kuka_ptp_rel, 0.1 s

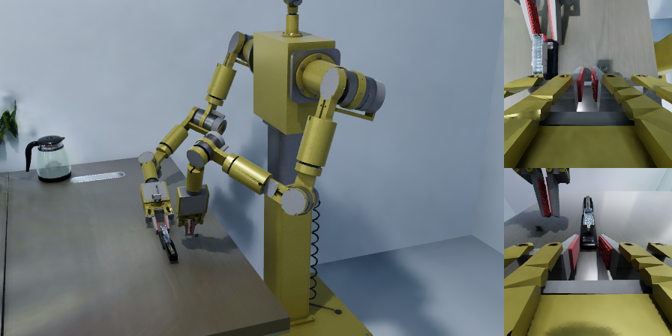R joints -66 91 -134 42 -79 48 -108, 476 34 17, 5 91 -40, 100 -6 0, 28. L joints -108 -85 134 -102 -37 90 41, 407 122 38, -2 -48 -88, -100 5 0, 11. Torso joints 233. Base. Camera 815 1781 872, -33 -88 -34, -94 35 0

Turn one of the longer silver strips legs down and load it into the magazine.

R: GRIP(16.6)
L: PTP_REL {A1 -1.04, A2 -0.59, A3 0.99, A4 0.87, A5 0.81, A6 0.84, A7 -0.65}
L: GRIP(4.6)
